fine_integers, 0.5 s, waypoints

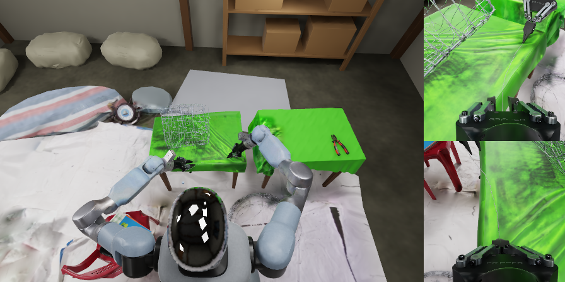R 605 -102 27, -2 57 -82, 100 2 -1, 1. L 545 110 55, 41 -58 -71, -82 -57 0, 23. Camera -96 -44 1261, 56 3 -83, 2 -100 -3
60470,-10178,2658,-18524,-18876,-5663,51,54535,10999,5527,23177,-12047,9628,2250

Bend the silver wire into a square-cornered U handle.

60648,-10143,2963,-18464,-18920,-5736,0,55133,9789,4003,23180,-12042,9633,2234
